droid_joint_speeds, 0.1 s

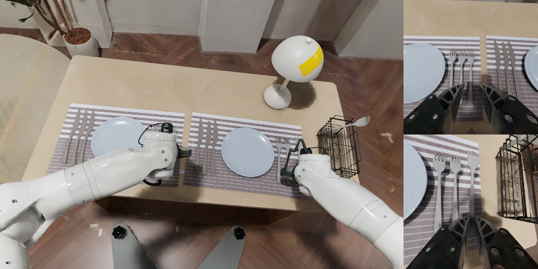R joints -19 -24 -9 -93 115 35 -50, 454 -408 29, 32 -30 -90, -12 -95 27, 12. L joints 26 -58 -9 -95 -125 24 71, 498 56 80, 45 -5 -89, -4 -100 3, 28. Camera 148 9 849, 48 -7 -88, 1 -100 9

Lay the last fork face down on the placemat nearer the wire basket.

[-0.04, -0.09, -0.01, 0.13, -0.04, -0.04, 0.06, 1.00, 0.00, 0.00, 0.00, 0.00, 0.00, 0.00, 0.00, 0.67]
